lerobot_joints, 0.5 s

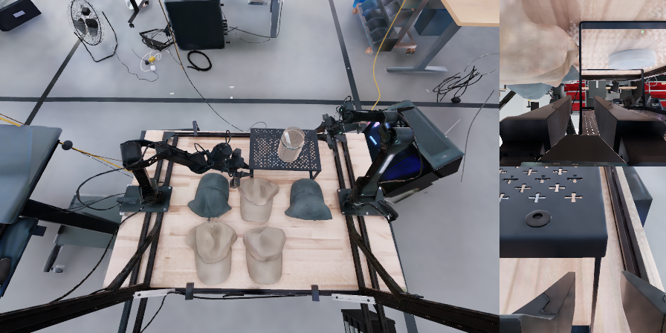R joints -87 110 60 -34 -60 -83, 321 -295 92, 1 87 -49, 100 -2 -1, 25. L joints 22 106 42 32 20 11, 116 21 91, 0 -88 -48, 100 -1 1, 25. Camera -257 18 927, 43 1 -90, 1 -100 0
{"right_j1.pos": -87.2, "right_j2.pos": 109.6, "right_j3.pos": 59.9, "right_j4.pos": -34.4, "right_j5.pos": -60.5, "right_j6.pos": -82.6, "right_grip.pos": 32, "left_j1.pos": 22.1, "left_j2.pos": 105.8, "left_j3.pos": 41.9, "left_j4.pos": 32.4, "left_j5.pos": 20.1, "left_j6.pos": 10.9, "left_grip.pos": 32}

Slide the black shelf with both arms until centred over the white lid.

{"right_j1.pos": -93.3, "right_j2.pos": 110.4, "right_j3.pos": 64.6, "right_j4.pos": -49.1, "right_j5.pos": -60.3, "right_j6.pos": -95.5, "right_grip.pos": 33, "left_j1.pos": 25.1, "left_j2.pos": 97.7, "left_j3.pos": 35.7, "left_j4.pos": 29.9, "left_j5.pos": 23.0, "left_j6.pos": 12.9, "left_grip.pos": 33}
